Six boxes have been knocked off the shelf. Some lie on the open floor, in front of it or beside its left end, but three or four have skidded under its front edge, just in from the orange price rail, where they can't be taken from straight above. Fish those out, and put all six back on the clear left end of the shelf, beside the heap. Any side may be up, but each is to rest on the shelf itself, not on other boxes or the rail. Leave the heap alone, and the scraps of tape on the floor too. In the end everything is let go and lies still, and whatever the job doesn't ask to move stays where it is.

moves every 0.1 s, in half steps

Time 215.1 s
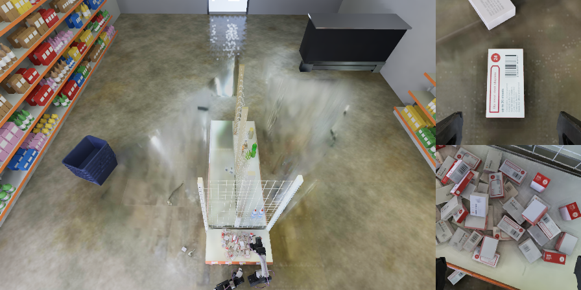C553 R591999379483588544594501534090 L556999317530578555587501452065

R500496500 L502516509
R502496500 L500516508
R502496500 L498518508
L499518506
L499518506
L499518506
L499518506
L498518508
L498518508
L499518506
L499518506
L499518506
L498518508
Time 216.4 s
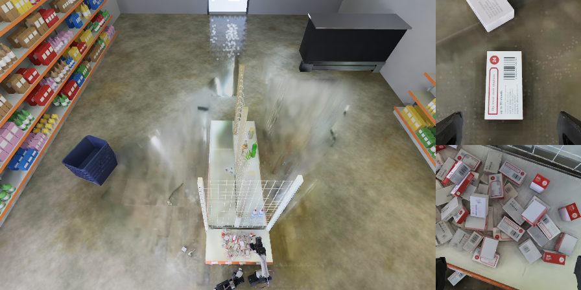C553 R591999379483588545594501534090 L556999318531577556587500451065

L498518508
L497516505
L499512506
L499512506
L499512506
L499512506
L499512506
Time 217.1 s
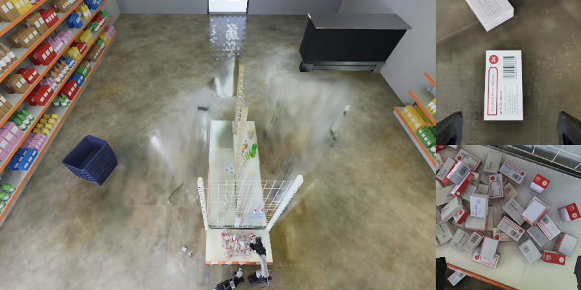C553 R591999379483588545594501534090 L556999318531577556587501451065

L497512505
L497510505
L497506505
L499504504
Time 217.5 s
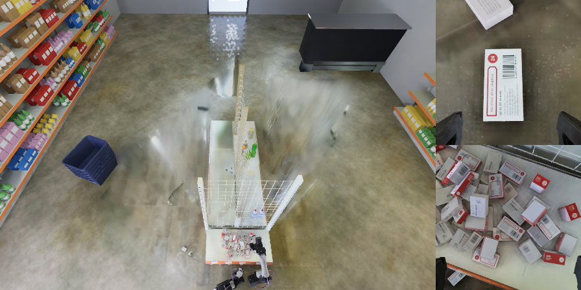C553 R591999379483588545594501534090 L556999318531577556587501450065

L497504503
L497504503
L497504503
L497504503
L497504503
L497504503
L497504503
L497504503
L497504503
L497502503
hold
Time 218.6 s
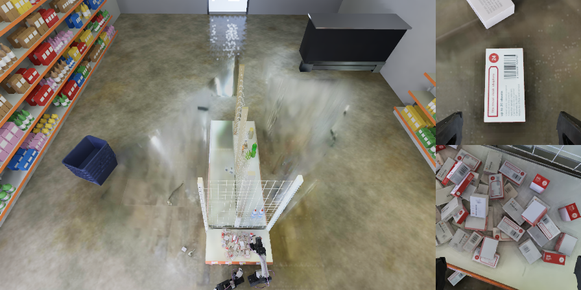C553 R591999379483588545594501534090 L556999318530577556587502451065

hold
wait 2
L505508515
L508518529
L512526536
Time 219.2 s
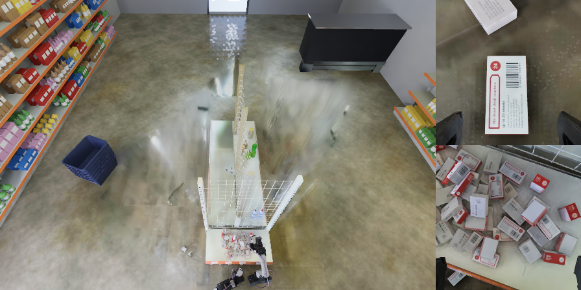C553 R591999379483588545594501534090 L557999321530577556587502451065

L513530534
L513528524
L515524516
L511520507
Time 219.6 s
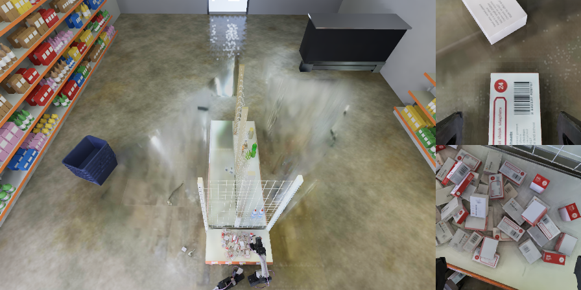C553 R591999379483588545594501534090 L558999326529577556588502452065

L508518502
L507518497
L505518497
L505514497
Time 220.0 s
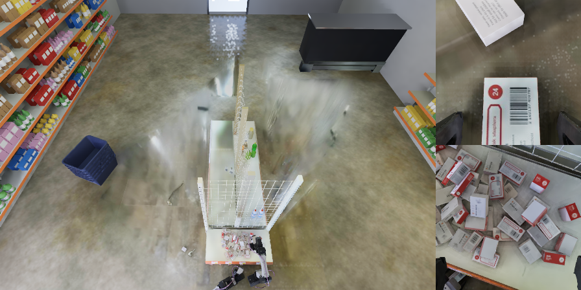C553 R591999379483588545594501534090 L559999326530576557587501451065

L499514496
L496514493
L494514492
L494512492
L494514492
L494514492
L494512492
L494512492
L492514492
L494512492
L494514492
L492514492
L492514492
L492512490
L492512492
L492514492
L492514490
L492512490
L492514492
L492514492
L492514490
L492514490
L492512492
L492512492
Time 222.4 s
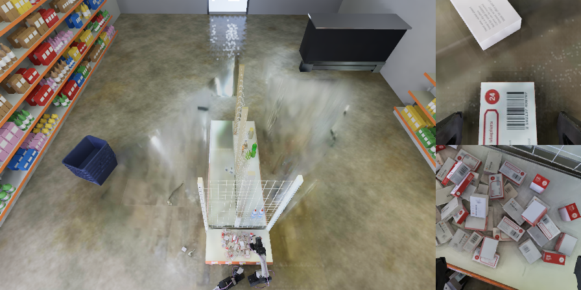C553 R591999379483588545594501534090 L560999327531576557587501451065

L492514492495500503460
L492516490495500503460
L492516490495500503460
L492516490495500503465
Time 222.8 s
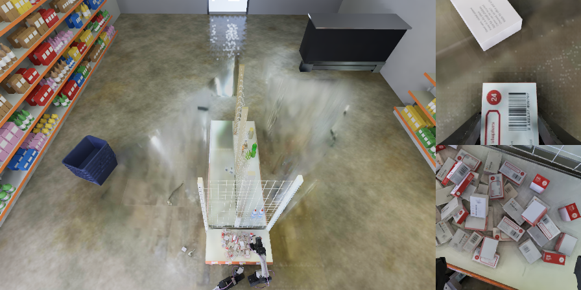C553 R591999379483588545594501534090 L560999327531576557587501451035

L492516490495500503465
L492516490495500503465
L492482490495500503490
L491450488495500503490
L487408485495500503490
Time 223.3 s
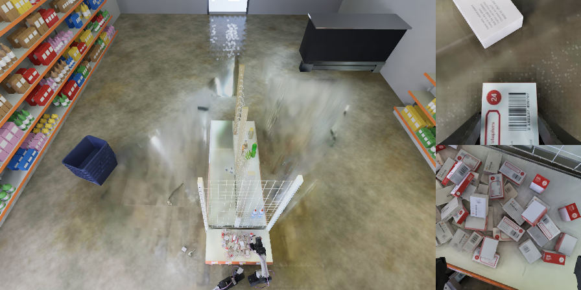C553 R591999379483588545594501534090 L559999326530577556587502451035

L490366483
L499326485
L500312484501500494490
L477324482
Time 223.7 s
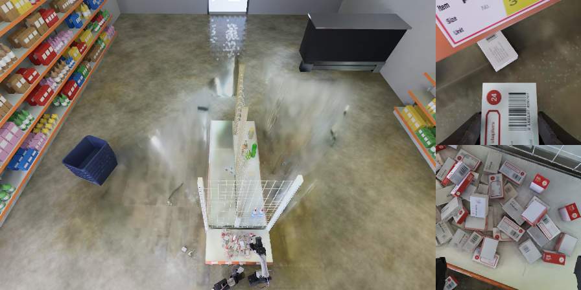C553 R591999379483588545594501534090 L559999326532576557587500451035

L457344482
R491522486499498498500 L426366499494500507490
R482544471 L403380518494500507490
R466574445491476496500 L381400544496500507490
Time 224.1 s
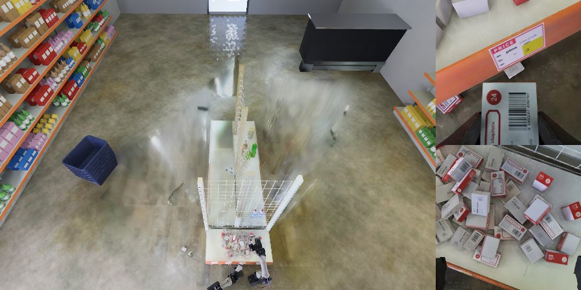C553 R589999376483588544593500536090 L551999328532576557588499452035

R457588430483458492500 L371414558497502505490
R451590427480442489495 L374430563499508506490
R448588426477432486495 L379438562499512504490
R446582424477426484495 L384444563500514502490
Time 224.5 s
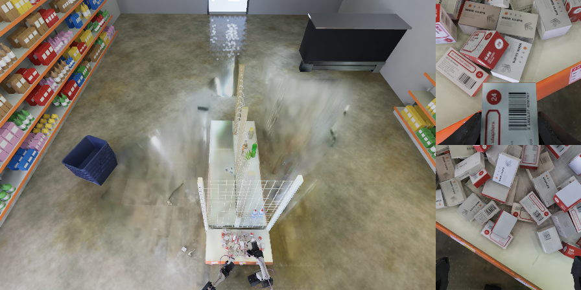C553 R583999365479593530581499559085 L529999343528578557589500455035

R448576422477422482500 L388448564500514500490
R453574419478422478500 L394452567500516500490
R458572416477422476500 L401450573502518499490
R463574419478424472500 L410446586507518496490
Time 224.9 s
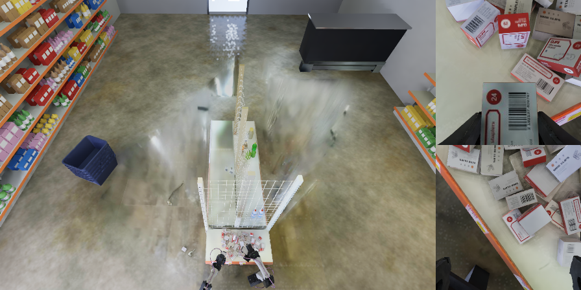C553 R573999355479597515551498586084 L507999357526579555590501456035

R471576423479424468500 L416454593507518496490
R476578427482426465500 L424482597503518497490
R479576431486426464500 L429502600500518498490
R482574436492428463494 L445522604500518498490
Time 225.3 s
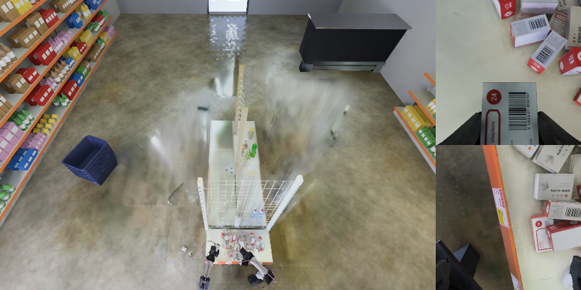C553 R566999344490599503513498599082 L491999376528579555589500455035

R483574443496428464494 L458532607502516499490
R484574447499428463500 L478544604505516497490
R484576453503428462500 L489550598505514497490
R485578458507428463500 L496548585505512495490
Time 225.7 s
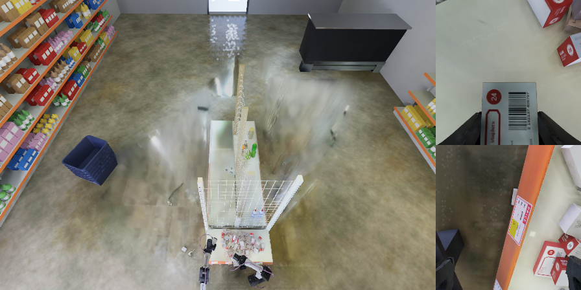C553 R559999336504600503474498597078 L484999393529580552588500452035

R486578462509428463500 L499540576507510496490
R487580468512428466500 L501528556509508496490
R486582472516428467500 L504520542511506496490
R489586479520428468495 L508510529512506495490
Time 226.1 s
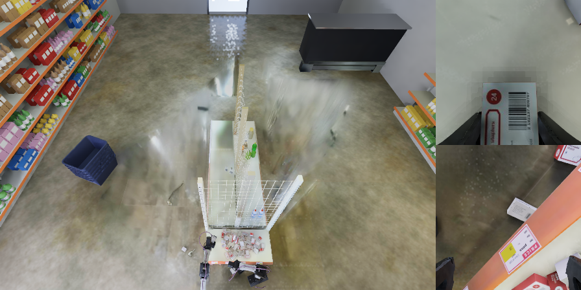C553 R553999329515598514440498580077 L483999400530581550587499451035

R487588485522426468495 L511504523512506495490
R492594492525426471500 L510498521512504495490
R495598495527426473500 L508498518511504496490
R512604501528426476500 L507506512509504496490
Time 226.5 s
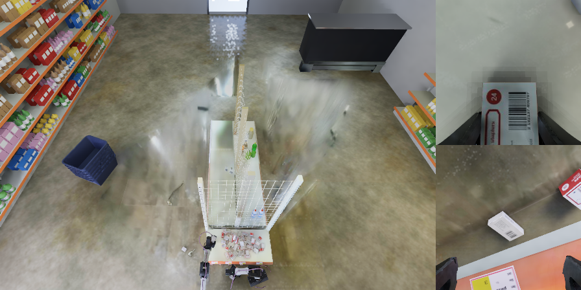C553 R549999326517594529417498556074 L483999402531579552587500450035

R523606507529424480500 L508512508505504497490
R551600520533426483500 L508512502
R567590530532426487500 L507512497
R566574542529440492500 L505510495
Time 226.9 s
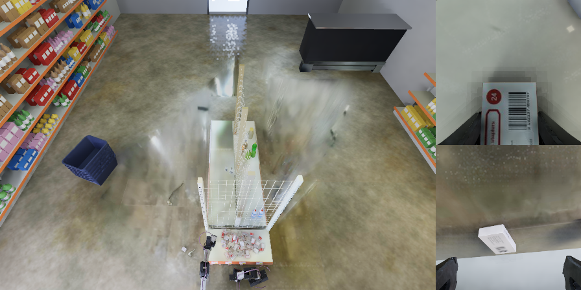C553 R558999327509587548402500519074 L484999404532577555586501450035

R555562548524452495500 L506510493
R528546548516468500500 L504510493
R516536545510480500500 L504510493
R509518533507488497500 L504510493
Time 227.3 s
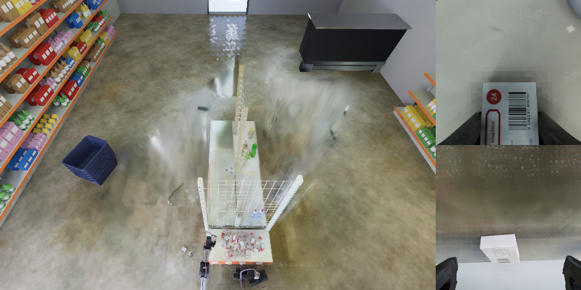C553 R562999333500585553400497505074 L484999404532577555586501450035

R512510519505490495500 L504510493
R520504509504490491500 L504510493
R534504506506494485500 L504510493
R542506506504496482500 L504510493
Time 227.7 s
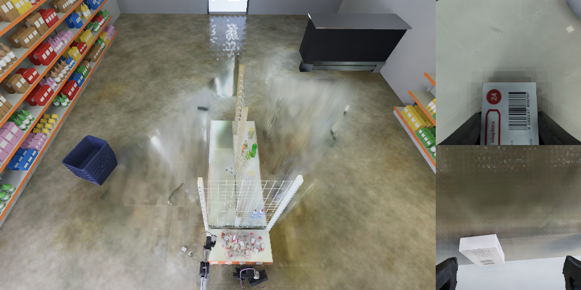C553 R559999334495584554400492502074 L484999404532577555586501449035

R544506506504498482500 L504510493
R544506504504498482500 L504510493
R546506505505498481500 L502510492
R548506505503498480500 L502510492
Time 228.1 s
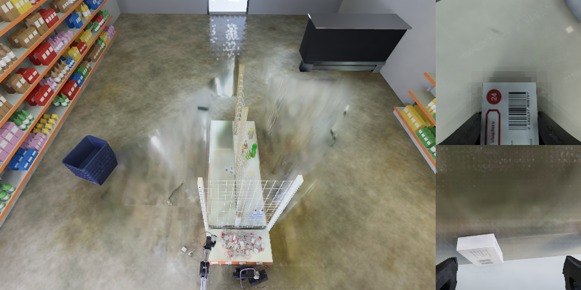C553 R558999334494584554400492502074 L484999404532577555586501449035

R548506505503498480500 L502510492
R548506505503498480500 L502510492
R548506505503498480500 L502510492
R548506505503498480500 L502510492
R542506504502500482500 L502510492
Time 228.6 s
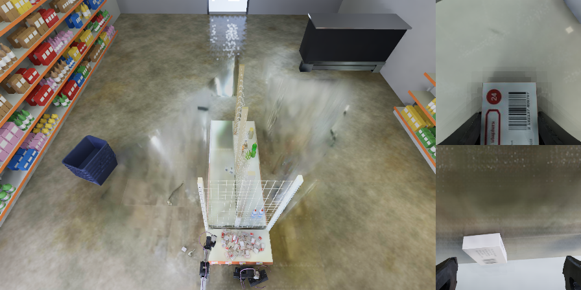C553 R560999334495584554400494501074 L484999404533577555586501449035

R536506502504500484500 L502510492
R536504502504500484500 L500510492
R534504504503500486500 L500510492
R532504503503500486500 L500510492
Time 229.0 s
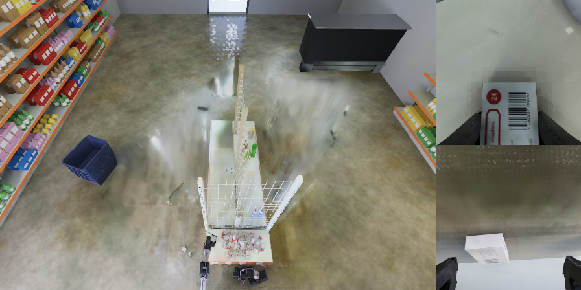C553 R560999334496584555400494501074 L484999404533577555586501449035

R533504501501500486500 L500510492
R533504501501500486500 L500510490
R531504501501500486500 L500510492
R531504501501500486500 L500510492
R530504503501500486500 L500510492
R530504503501500488500 L500510492
R530504503503500488500 L498510491
R528504503503500488500 L498508491
R529508501503500486500 L498510491
R529510501503500486500 L500510492
R526508502503500488500 L500510492
R522504503504500491500 L500510492
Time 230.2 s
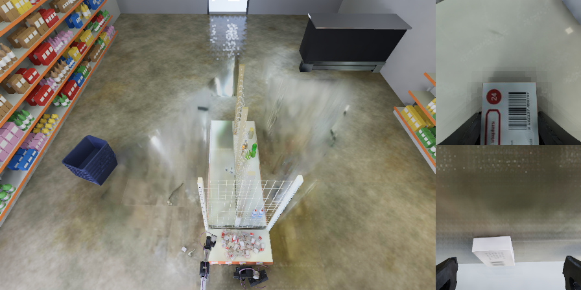C553 R562999334498584555400497501074 L484999404533576555586501448036

R518502502504500493500 L498510491
R518502502504500493500 L498510491
R520502503502500490500 L498510491
R520502501502500490500 L500510492
R520502501502500490500 L500510492
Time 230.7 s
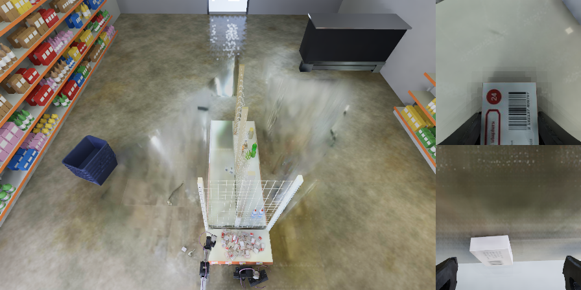C553 R561999335498583555400497501074 L484999404533576555586501448036

R522502501502500490500 L500508492
R522502501502500490500 L498510491
R522502501502500490500 L498510491
R522502501502500490500 L498510491
R522502501502500490500 L500510492
R522502501502500490500 L500510492
R520502501502500492500 L500510492
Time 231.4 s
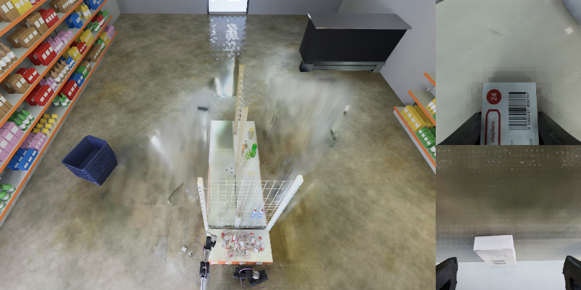C553 R562999335500583556400499501074 L484999404533576555586501448036

R515502499 L498510491
R513502499 L498510491
R511502498 L498510491
R511502498 L500510492
R511500498 L500510492
R510500500 L500508492
R510500500 L498510491
R510500500 L498510491
R508500500 L498510491
R508500500 L498510491
R506500499 L498510491
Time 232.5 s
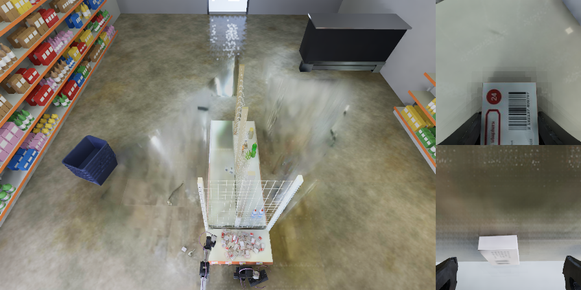C553 R563999335500583556400499501074 L484999404533576555586501448036

R506500499 L500510492
R505512512 L500510492
R507522524 L500510492
R508528537 L498510491
R504526546 L498510491
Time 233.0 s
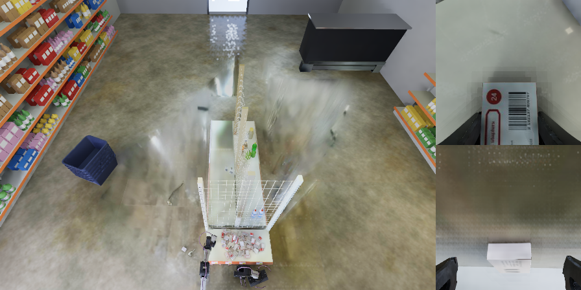C553 R566999337504583556400502503074 L484999404533576555586501448036

R494518542501494504500 L498510491
R487512536501492506500 L500510492
R483510527501492506500 L500510492
R488512518499492504500 L500508492
